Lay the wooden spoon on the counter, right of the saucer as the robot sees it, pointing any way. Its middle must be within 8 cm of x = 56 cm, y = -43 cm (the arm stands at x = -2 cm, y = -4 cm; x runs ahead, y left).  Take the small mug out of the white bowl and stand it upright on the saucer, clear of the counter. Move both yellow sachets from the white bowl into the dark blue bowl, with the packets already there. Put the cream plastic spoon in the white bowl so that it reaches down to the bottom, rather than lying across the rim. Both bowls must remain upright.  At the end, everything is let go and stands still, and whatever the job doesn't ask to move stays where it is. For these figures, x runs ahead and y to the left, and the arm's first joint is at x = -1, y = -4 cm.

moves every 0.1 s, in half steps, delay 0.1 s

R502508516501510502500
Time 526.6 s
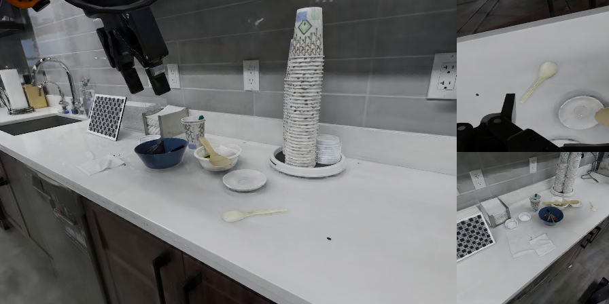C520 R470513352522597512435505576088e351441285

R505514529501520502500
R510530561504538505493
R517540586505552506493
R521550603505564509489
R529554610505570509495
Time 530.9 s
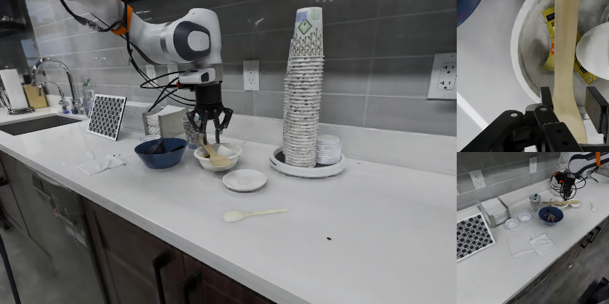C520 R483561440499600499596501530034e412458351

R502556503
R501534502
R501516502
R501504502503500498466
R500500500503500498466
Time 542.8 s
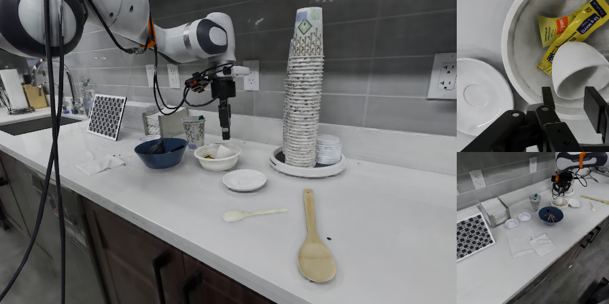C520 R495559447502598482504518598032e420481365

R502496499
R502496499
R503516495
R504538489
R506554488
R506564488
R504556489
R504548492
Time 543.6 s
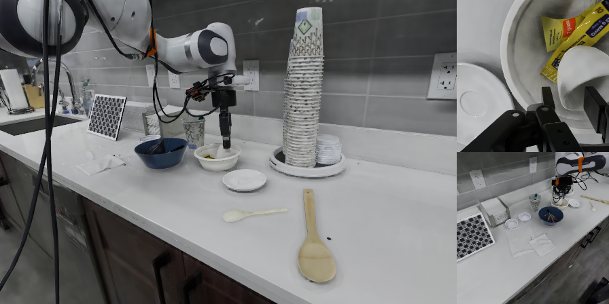C520 R495567445502598480504520598032e420481365

R505528496
R504514499
R507504502504500499468
R507500502504500499468
R505498503504500499471
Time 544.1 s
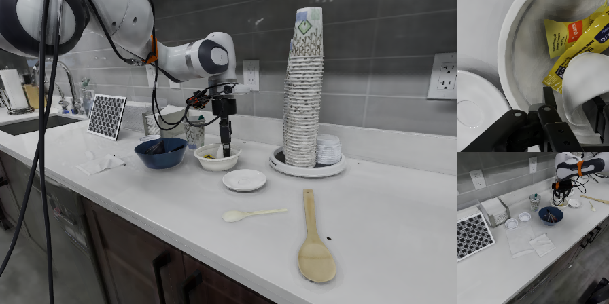C520 R495572444502598480504520598024e421481364

R505500503503500500481
R503500500503500500491
R501498502503500500493
R500498503501500502493
R497498502501500502493
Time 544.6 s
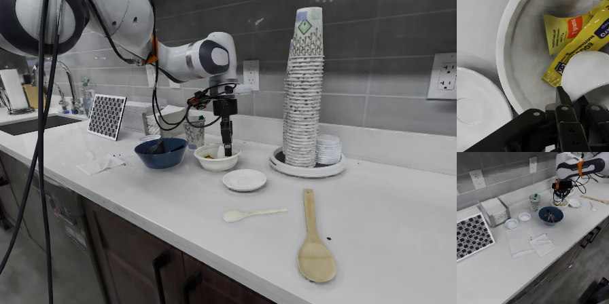C520 R496572444502598481504519598007e421481364

R497498502
R497498502
hold
hold
hold
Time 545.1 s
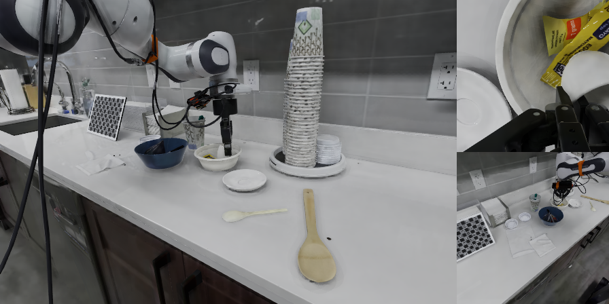C520 R496572444502598482504518598007e421479364

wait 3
R500478500
R500456500
R502418496507500489493
R503388490514500476493
R511398453521500465493
R517422412523500456493
R524460360524502453493
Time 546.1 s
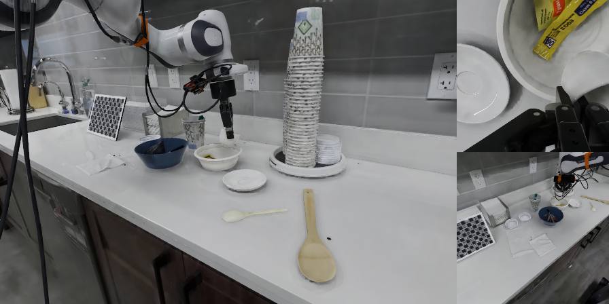C520 R500556446515599492505507600007e416469358

R518502317522502454493
R498554289517502461493
R475602277514502466493
R451650311508500481493
R444660360508498491493
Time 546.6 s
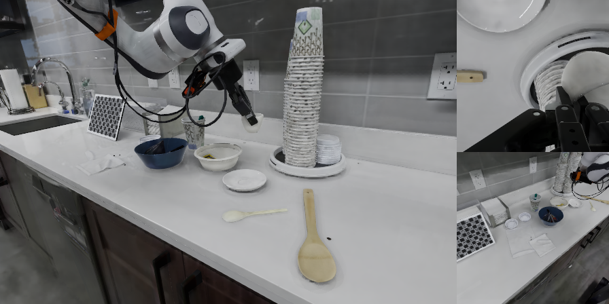C520 R515542426548587509505486599007e406449340

R459618430507498497493
R481572477506500498493
R499532506
R509510518
R515502519
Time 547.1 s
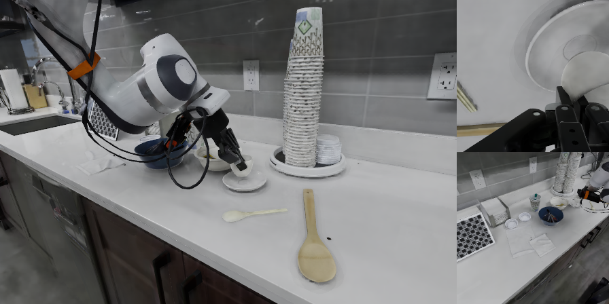C520 R506567406549586511505484599007e405447336

R518498513501498494493
R522498511501498494493
R522498511
R520500509
R516502510
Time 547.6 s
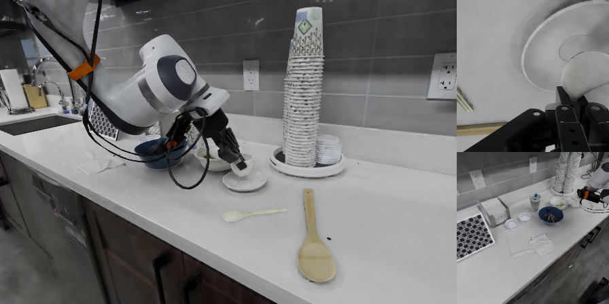C520 R506566407550586512504483599007e405447337

R510502510
R507502505
hold
hold
hold
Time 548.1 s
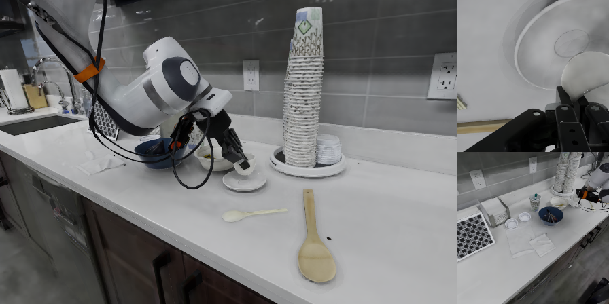C520 R508567409551585512504483599007e406448339

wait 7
R495510497501500507493
R493520495500500516493
R493532495498500514493
R494542492497500510493
R495536494496500508493
R495528497498498507493
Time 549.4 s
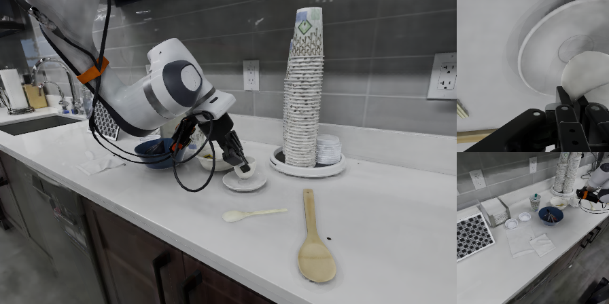C520 R508570408548587512505483598007e407449338

R497516500498498504521
R498510501500498503521
R500506503500498503520
R500506503500498503511
R500506503
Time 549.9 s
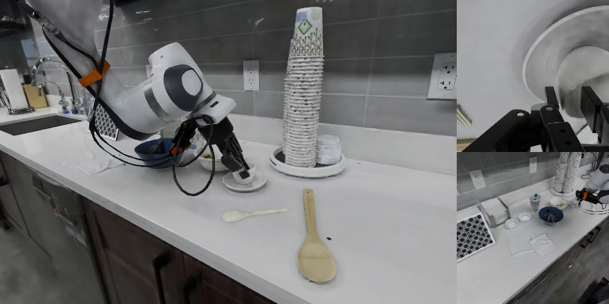C520 R508571407547587512505484599027e408450339

R498508501
R500506500
R500506500
hold
hold
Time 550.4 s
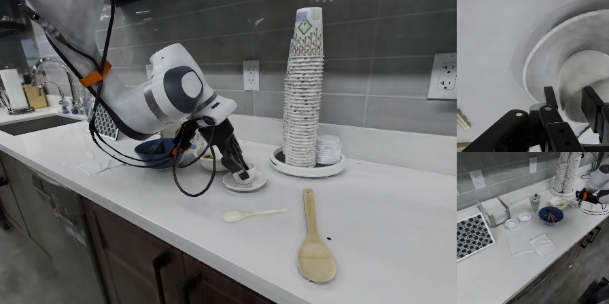C520 R507572407546588512505484599028e409450339

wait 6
R490480497
R481460495
R468438502497512510500
R458420505496524521500
R444428539492536532505
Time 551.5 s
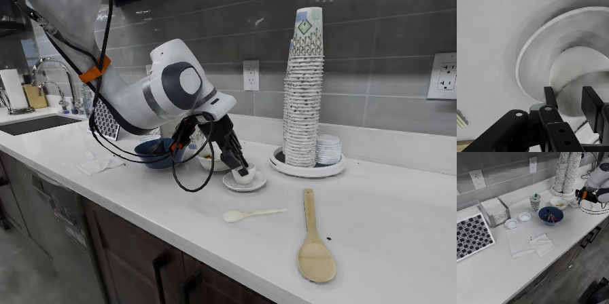C520 R507569409544589512508483598028e408449339

R438440573492542537505
R436466605490544542506
R439490626490548542500
R447510639488552543505
R456522643488554543500
